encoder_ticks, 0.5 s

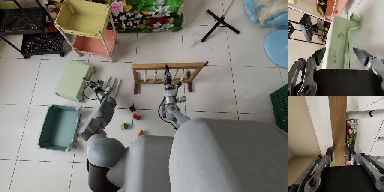R joints -63 79 -14 84 107 33 -18, 535 -3 290, 99 15 0, 0 0 -100, 36. L joints 46 -65 11 -31 -8 13 -49, 506 580 66, 66 71 -24, 6 -37 -93, 84. Camera 75 114 1201, 28 1 -96, 6 -100 0
1330,2941,1888,3003,3265,2427,1839,36,2575,1312,2171,1693,1956,2196,1487,84

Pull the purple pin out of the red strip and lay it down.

1329,2944,1891,3003,3265,2428,1841,54,2669,1367,2149,1489,1934,2295,1445,84
